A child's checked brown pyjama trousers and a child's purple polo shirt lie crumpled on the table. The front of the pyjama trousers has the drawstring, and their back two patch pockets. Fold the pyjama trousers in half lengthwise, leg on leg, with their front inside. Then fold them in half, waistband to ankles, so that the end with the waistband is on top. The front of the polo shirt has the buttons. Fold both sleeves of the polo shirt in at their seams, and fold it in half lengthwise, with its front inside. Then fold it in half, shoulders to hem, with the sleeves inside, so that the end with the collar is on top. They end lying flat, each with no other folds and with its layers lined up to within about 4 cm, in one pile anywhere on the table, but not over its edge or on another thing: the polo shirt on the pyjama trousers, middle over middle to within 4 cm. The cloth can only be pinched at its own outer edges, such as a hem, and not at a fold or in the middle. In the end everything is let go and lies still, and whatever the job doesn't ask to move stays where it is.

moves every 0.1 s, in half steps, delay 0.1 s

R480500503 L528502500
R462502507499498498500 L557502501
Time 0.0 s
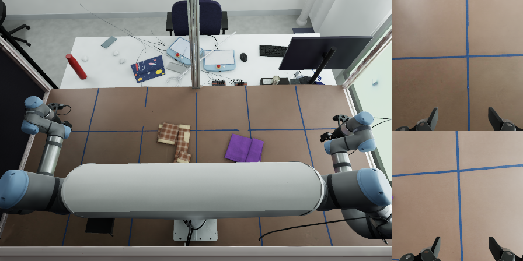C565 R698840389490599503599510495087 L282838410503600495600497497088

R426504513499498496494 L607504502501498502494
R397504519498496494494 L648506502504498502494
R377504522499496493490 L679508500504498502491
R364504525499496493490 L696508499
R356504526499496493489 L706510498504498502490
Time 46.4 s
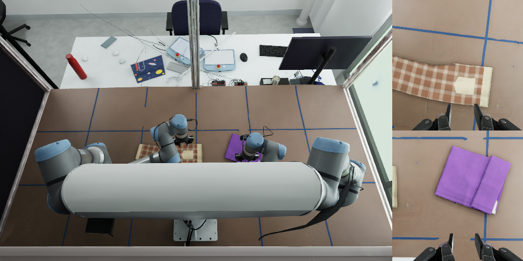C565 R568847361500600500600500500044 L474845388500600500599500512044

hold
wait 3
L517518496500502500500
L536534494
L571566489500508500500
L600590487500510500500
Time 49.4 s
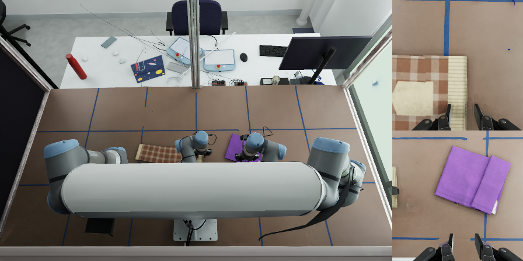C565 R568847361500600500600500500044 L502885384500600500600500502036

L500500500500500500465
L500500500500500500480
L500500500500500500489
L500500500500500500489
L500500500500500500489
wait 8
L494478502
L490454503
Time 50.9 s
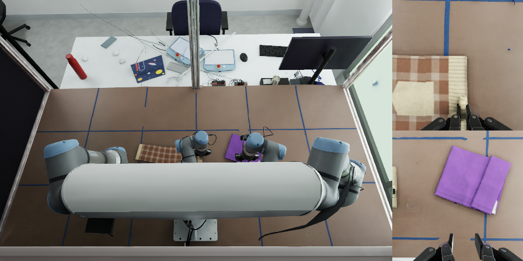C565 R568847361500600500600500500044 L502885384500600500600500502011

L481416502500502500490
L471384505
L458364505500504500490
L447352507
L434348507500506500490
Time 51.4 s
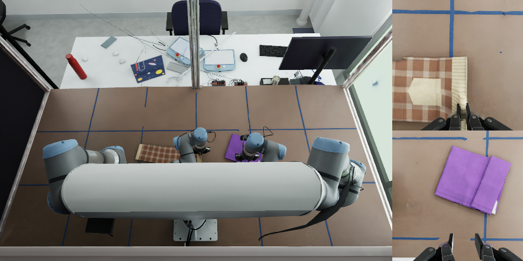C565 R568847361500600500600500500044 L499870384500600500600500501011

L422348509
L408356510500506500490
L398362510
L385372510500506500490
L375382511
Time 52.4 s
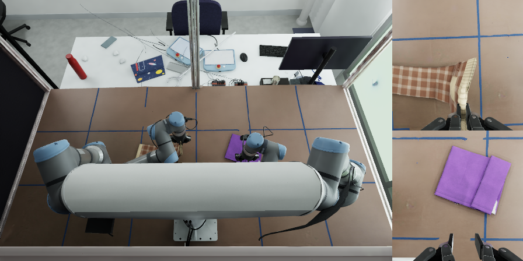C565 R568847361500600500600500500044 L466834387500600500600500495011

L333464516499506496490
L335480515498506481490
L339492514495506468490
L344508513493506457490
L351522512494506451490
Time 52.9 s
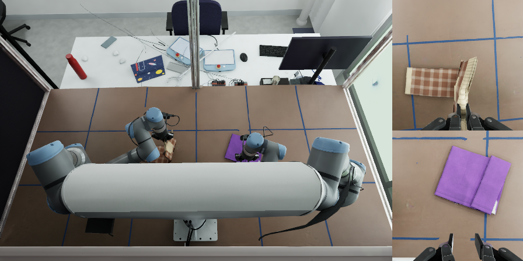C565 R568847361500600500600500500044 L442831390509600498599491493011

L355536511493506447490
L359548510493506447490
L365560508493504447490
L371568506493504449490
L383574504494504451490
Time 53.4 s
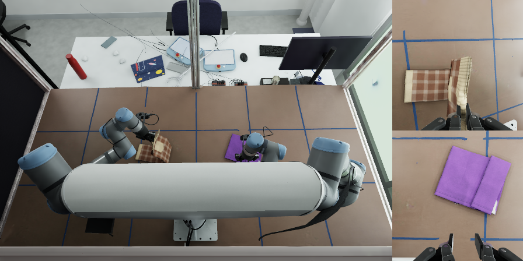C565 R568847361500600500600500500044 L422838392536593494593464491011

L392576502495504455490
L404578502496504463490
L414578502497504467490
L424582502497504471490
L432588501497504474490
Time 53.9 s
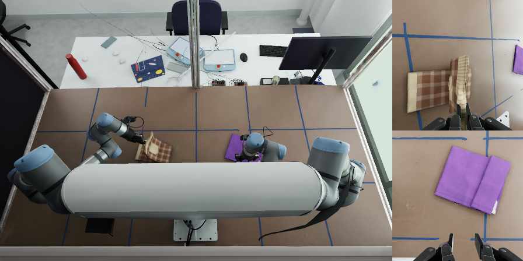C565 R568847361500600500600500500044 L408850393554583491583445490011

L440594502498504481490
L450600502500504487490
L462592500502504493490
L472582500
L482556499
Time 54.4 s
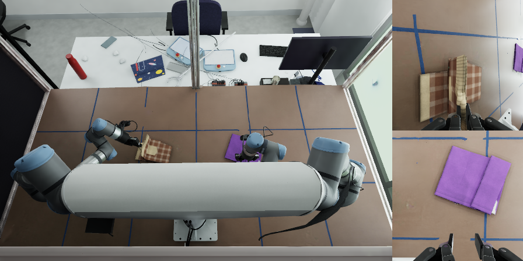C565 R568847361500600500600500500044 L400864393561579490578439488011

L490536500
L494520499
L497510500
L497506500
hold
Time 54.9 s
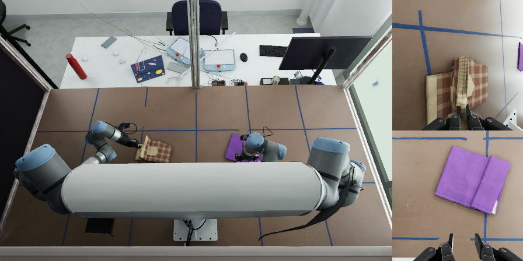C565 R568847361500600500600500500044 L399868393561579490578438487011

hold
hold
L500500500500500500524
L500498500500500500524
L500498500500500500524
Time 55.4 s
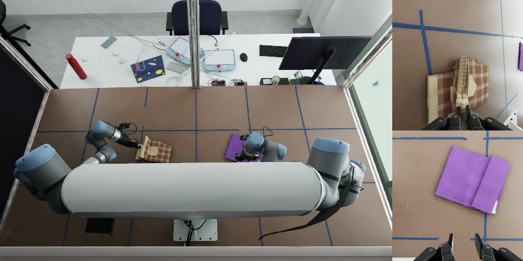C565 R568847361500600500600500500044 L399868393561579490578438487011

L500498500500500500524
L500498500500500500521
hold
hold
hold
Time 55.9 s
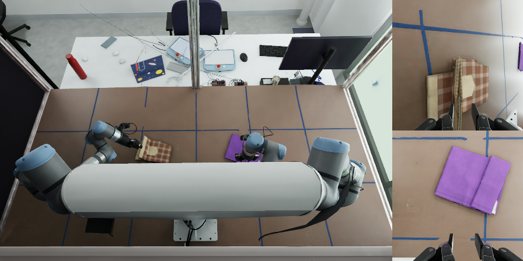C565 R568847361500600500600500500044 L399868393561579490578438487035

hold
hold
hold
hold
hold
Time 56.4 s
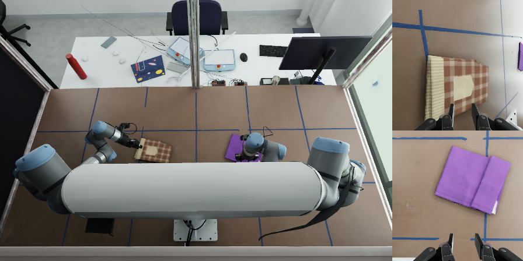C565 R568847361500600500600500500044 L399868393561579490578438487035

hold
hold
hold
hold
hold
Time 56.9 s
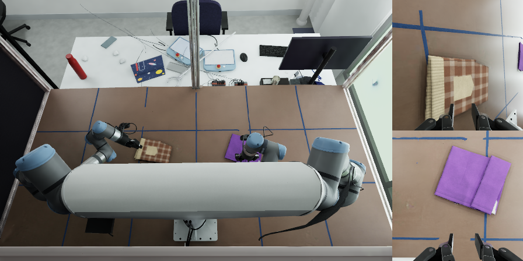C565 R568847361500600500600500500044 L399868393561579490578438487035

hold
L491488502
L483476504
L484452500500498510500
L491430495501496520500
L512416486502492537506
L531408478503488552506
L552408469504486563509
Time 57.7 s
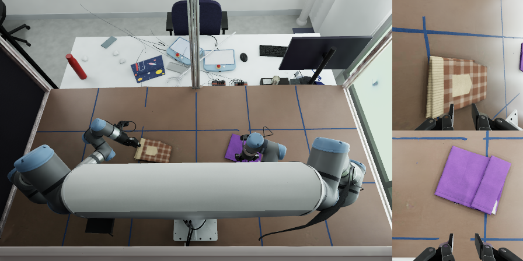C565 R568847361500600500600500500044 L398859393553584492584446489035

L564412459505484570509
L582420442505486567506
L593428430506486565500
L607438419505488560500
L616446415504488556500
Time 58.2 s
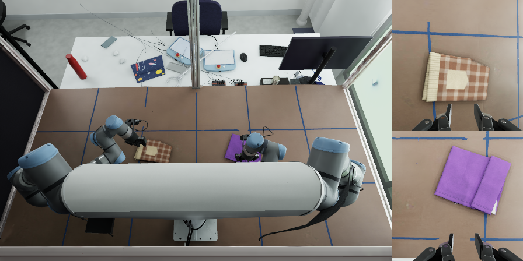C565 R568847361500600500600500500044 L410848387522597498597477496044

L605458420504490546500
L593466430503492539500
L564478451503494526500
L541486467501498517500
L523492481501498507500
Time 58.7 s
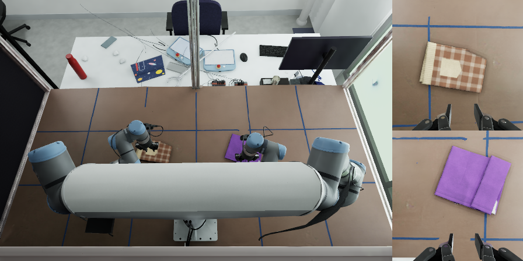C565 R568847361500600500600500500044 L424843377502600500600498500044

L512496490
L508498494
L505498496
L503498497
hold
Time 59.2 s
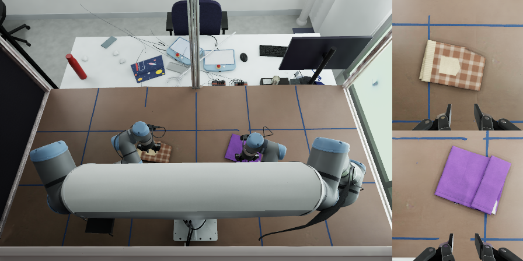C565 R568847361500600500600500500044 L425842376500600500600500501044

hold
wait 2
R505506503500520500500 L485498507
R512514506500540500500 L472498510
R523526512500576500500 L447494520
R534538516500606500500 L426490529
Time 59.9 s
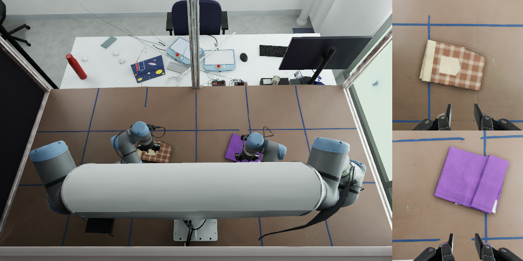C565 R569847361500600500600500490044 L424842377501600500600499501044

R541548519500630500500 L412488535
R545552521500644500500 L403486539
R546554522500650500500 L399486540
R546556522500654500500 L396486540
R547556524500656500500 L395486541
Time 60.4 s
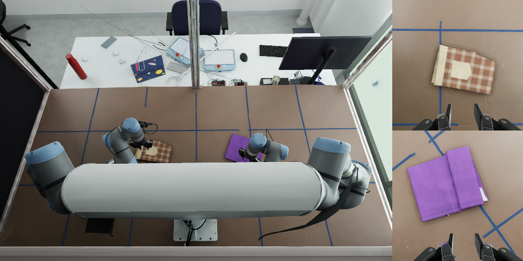C565 R575854364500600500570500428044 L411840382501600500600499500044

R549556522500656500500 L392488541
R549556522498656501500 L392488541
R549556522498656501500 L392488541
R543550519498636501500 L406490537
R537542517500614500500 L421490530
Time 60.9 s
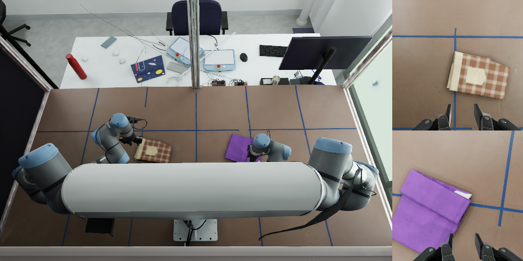C565 R581862367500600500496500400044 L395838388501600500600499500044

R527530512499578498500 L445494521
R516520507499550498500 L464496513
R511512504499526498500 L478498508
R507506502500514500500 L487500506
R503504500500506500500 L491502502
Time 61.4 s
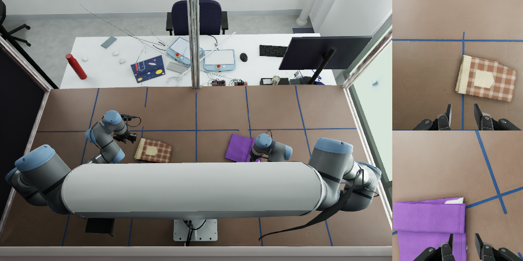C565 R584866369500600500464500407044 L389837390501600500600499500044

L494502502
hold
hold
hold
hold
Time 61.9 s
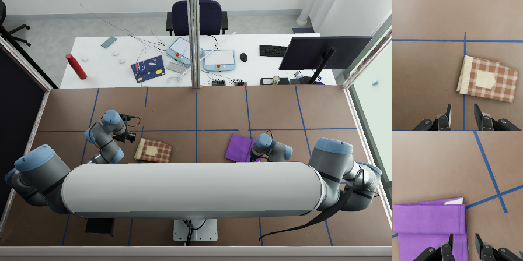C565 R585866369500600500463500407044 L388837390501600500600499501044

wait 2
R500514500
R500532500
R500560500
R499584498
R497590500
R497590500
R497572500
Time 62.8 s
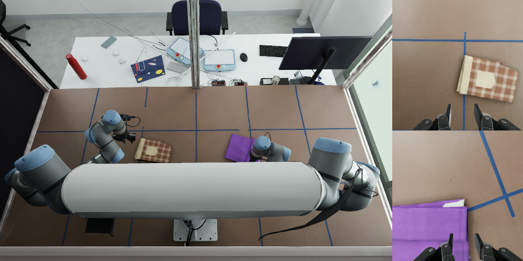C565 R585877369500600500463500407044 L388837390501600500600499501044

R497556500
R497536500
R497520500
R497510500
R497504500
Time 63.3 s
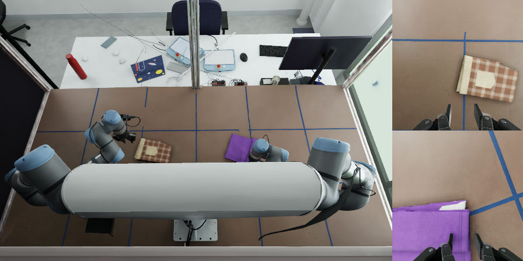C565 R585883369500600500463500407044 L388837390501600500600499501044

hold
hold
hold
R497500500500500500460
R497500500500500500460
R499500498500500500460
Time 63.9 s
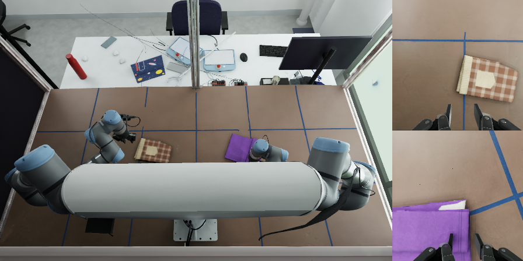C565 R585884369500600500463500407044 L388837390501600500600499501044

hold
R502500499500500500463
R503500500500500500479
R503500500500500500488
R503500500500500500488
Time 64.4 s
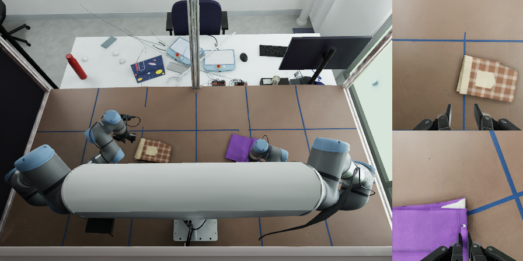C565 R584884369500600500463500407012 L388837390501600500600499501044

R501500502500500500488
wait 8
R490474503500496503490
R482450507502490506490
R466404512502482512490
R453366518504474517490
R444338522503470520490
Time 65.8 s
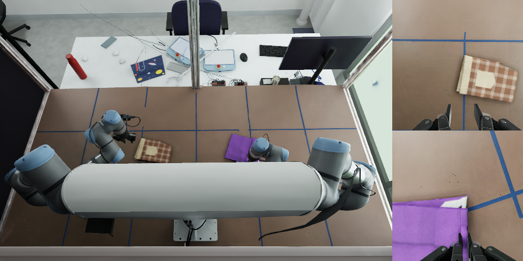C565 R582877370497600500467499406012 L388837390501600500600499501044

R438322524505466522490
R434314527506466523490
R432310527506464523490
R427310528504464525490
R424312530504464525490
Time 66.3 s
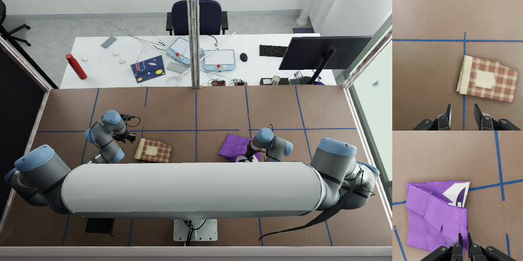C565 R572850374485599501484499401012 L388837390501600500600499501044

R418314532503458523490
R412318535500452523490
R406322537498444520490
R400324539495440519490
R395328541494436518490
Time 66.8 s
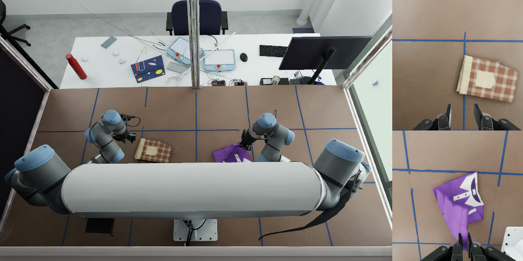C565 R559823380474597496509498400012 L388837390501600500600499501044

R390330542493434516490
R389334543493434516490
R387334545493434516490
R385334546493434516490
R383334546493434516490
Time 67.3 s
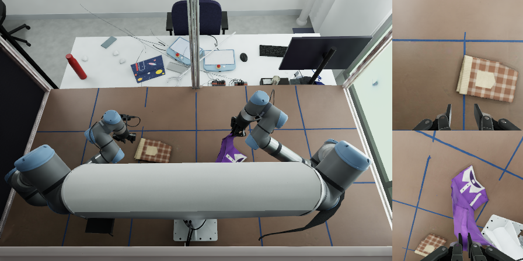C565 R543799387470594483542497409012 L388837390501600500600499501044

R383336546493434516490
R381336547493436516490
R377344548493436516490
R372350549493436516490
R365364552493438513490
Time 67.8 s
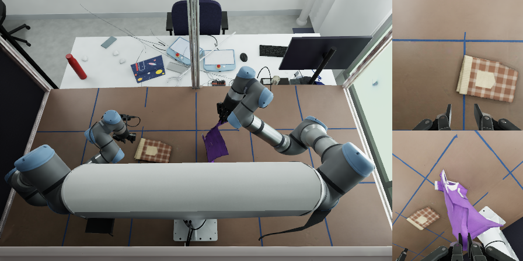C565 R525775394471590469570498429012 L388837390501600500600499501044

R359374554493442511490
R351390558495448507490
R347400562497452505490
R339414565500454503490
R331428567498456501490
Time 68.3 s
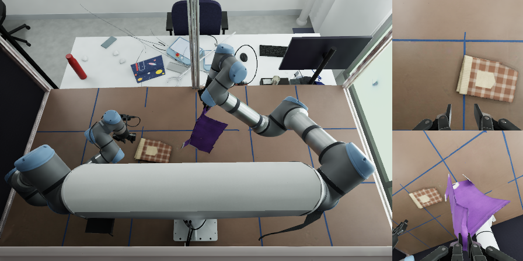C565 R503758404477588459587500451012 L388837390501600500600499501044

R325438569500456500490
R323442570500456500490
R320446570500456500490
R320446570500458500490
R344454558500462500490
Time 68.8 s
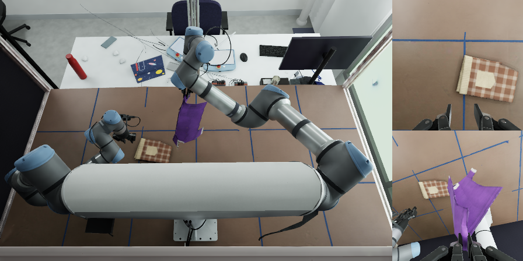C565 R477749416487588455596500472012 L388837390501600500600499501044

R370462548500468500490
R411476530500478500490
R446486515498486501490
R471494505498492501490
R484498500
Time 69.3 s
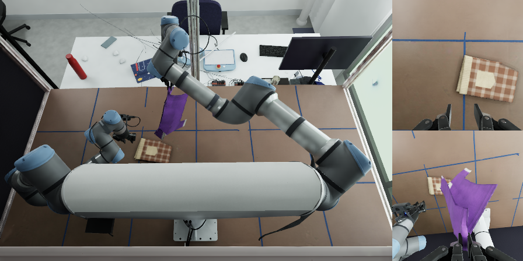C565 R462744422493588454599500485012 L388837390501600500600499501044

R493500498
R495500497
R496500495
hold
hold
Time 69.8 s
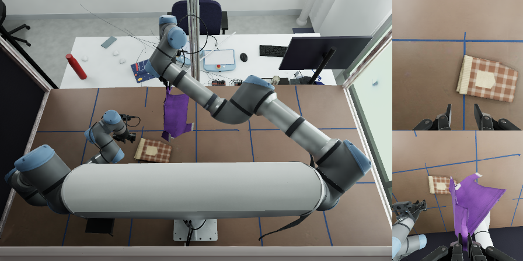C565 R461744422493588453599500486012 L388837390501600500600499501044

hold
hold
hold
hold
R503502503
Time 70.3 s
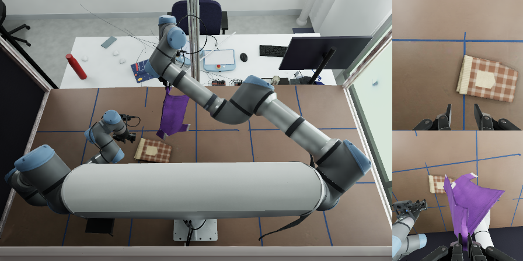C565 R460744421493588453599501486012 L388837390501600500600499501044

R503504503
R503502503
R503502503
hold
hold
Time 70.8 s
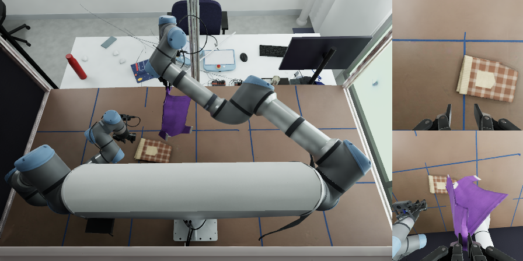C565 R460744422493588453599500486012 L388837390501600500600499501044

hold
hold
hold
hold
hold
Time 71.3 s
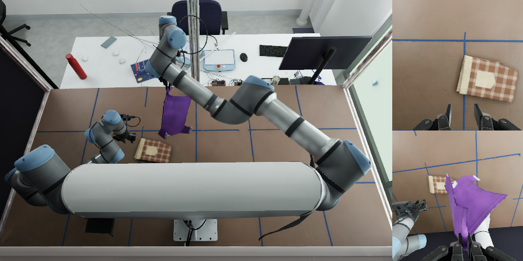C565 R461745422493588453599500486012 L388837390501600500600499501044

hold
hold
hold
hold
hold
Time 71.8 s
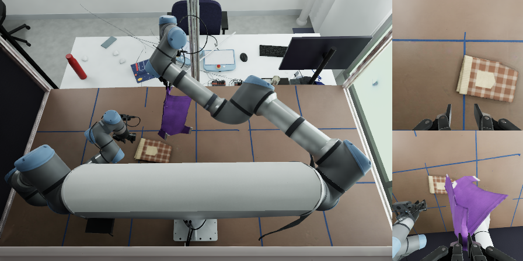C565 R461744422493588453599500486012 L388837390501600500600499501044

hold
hold
hold
hold
hold
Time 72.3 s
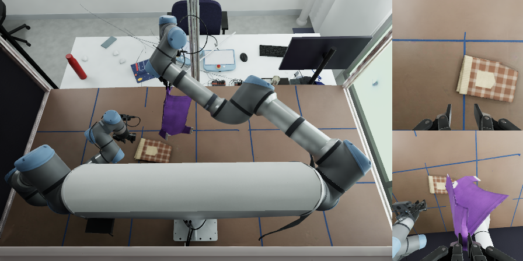C565 R461744422493588453599500486012 L388837390501600500600499501044

hold
hold
hold
hold
hold
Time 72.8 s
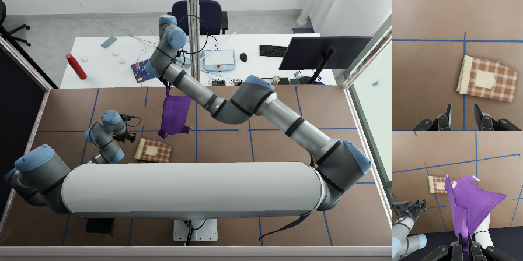C565 R461744422493588453599500486012 L388837390501600500600499501044

hold
hold
hold
hold
hold
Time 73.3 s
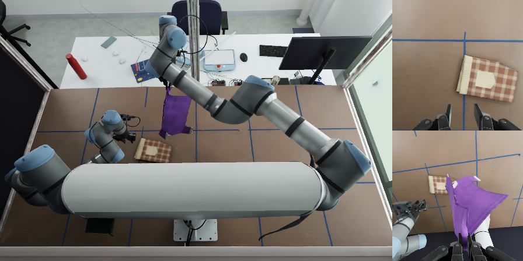C565 R461744422493588453599500486012 L388837390501600500600499501044

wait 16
R509510498509500498490
R519522498517500496490
R537542496532500495490
R555560495542500492490
R568570492551500493490
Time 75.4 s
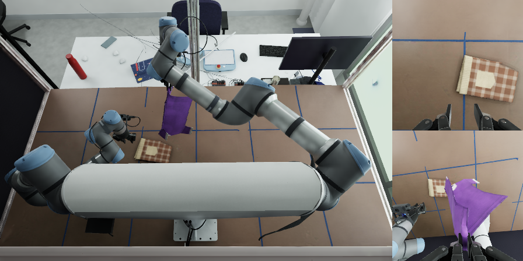C565 R463747422495592461599500486012 L388837390501600500600499501044

R575576491555500492490
R579578490559500494490
R579578490561500492490
R579578490561500492490
R579578490562500491490
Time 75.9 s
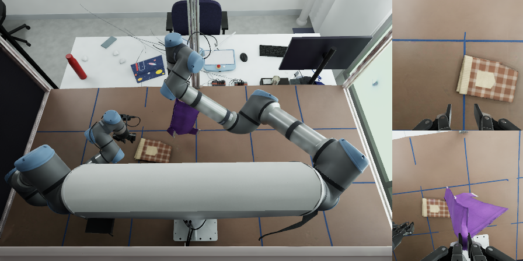C565 R474758421499599490599499486012 L388837390501600500600499501044

R579578490563500493490
R578578491563500493490
R568566492555500495490
R558556492545500495490
R539538494530500496490
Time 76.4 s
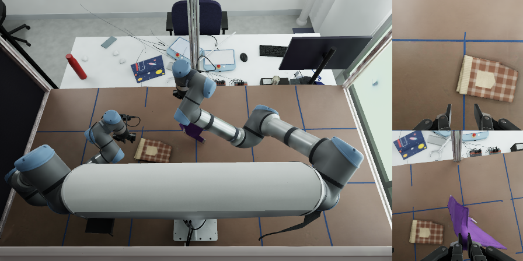C565 R485769419503598521599500487012 L388837390501600500600499501044

R526524497519500498490
R514514499510500500490
R509508498
R504506499
R504504499
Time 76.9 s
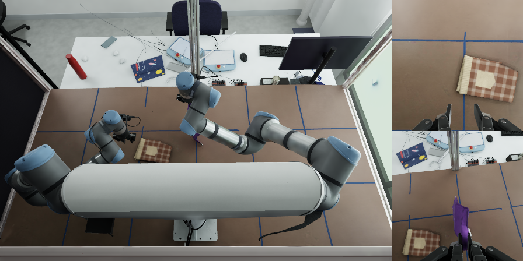C565 R488771419504596529599500487012 L388837390501600500600499501044

R502504499
hold
hold
hold
hold
